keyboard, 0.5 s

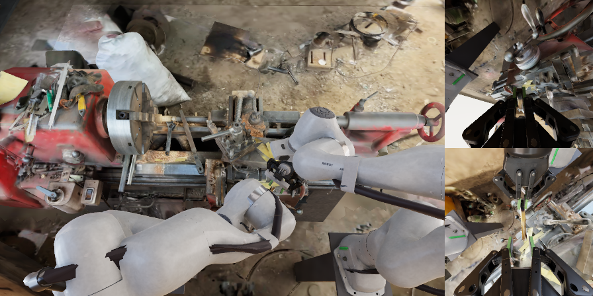R 182 919 310, -23 92 -30, -78 1 62, 42. L 109 972 231, 36 88 32, -78 10 62, 14. Camera 1129, -1 89 45, 100 2 0

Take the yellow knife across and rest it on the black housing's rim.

R> w1 L> s1 x14
